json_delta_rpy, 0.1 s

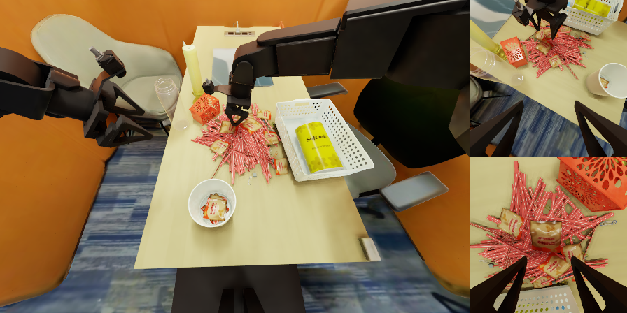R 594 8 81, -1 11 -99, 99 -12 -2, 70. L 464 226 187, 29 -55 -79, -88 -47 1, 82. Base. Camera 221 24 443, 51 -2 -86, -2 -100 1

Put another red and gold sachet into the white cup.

{"right": {"position": {"x": -0.2, "y": 1.1, "z": -0.3}, "grip": 0.71}}
